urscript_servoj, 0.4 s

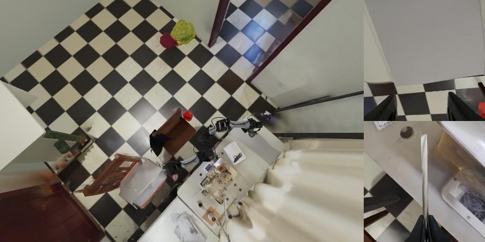R joints 66 83 51 -28 11 19, 169 74 102, 36 37 -86, 70 -72 -1, 5. L joints 49 99 87 -68 -3 60, 230 502 157, 7 16 -98, -19 -97 -17, 46. Camera 7 -146 1779, -16 16 -97, 71 70 0
servoj([1.1530, 1.4521, 0.8856, -0.4868, 0.1844, 0.3327]) # right
rq_move(243) # right
servoj([0.8466, 1.7333, 1.5162, -1.1847, -0.0467, 1.0455]) # left
rq_move(135) # left

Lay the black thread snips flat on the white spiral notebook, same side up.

servoj([1.1998, 1.6920, 1.0859, -0.4462, 0.2188, 0.3708]) # right
rq_move(254) # right
servoj([0.9382, 1.6257, 1.5627, -1.2116, -0.0262, 0.9207]) # left
rq_move(133) # left
